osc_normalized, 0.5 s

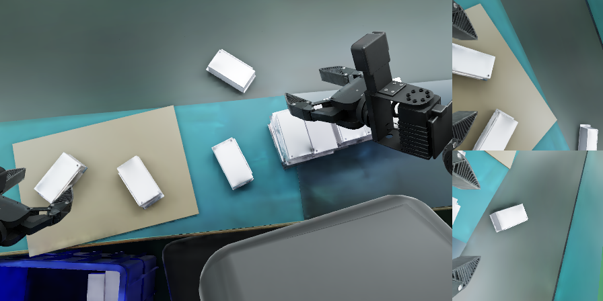R 373 -156 168, 58 41 -70, 43 -89 -16, 86. L 295 361 138, 51 -29 -81, -55 -83 -5, 92. Camera 148 47 867, 18 -4 -98, -21 -98 0

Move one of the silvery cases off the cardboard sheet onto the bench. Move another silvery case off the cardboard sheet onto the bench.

[-0.235, 0.386, -0.086, -0.102, 0.119, -0.044, -0.59, 0.041, 0.050, -0.149, 0.065, 0.124, -0.114, -0.60]
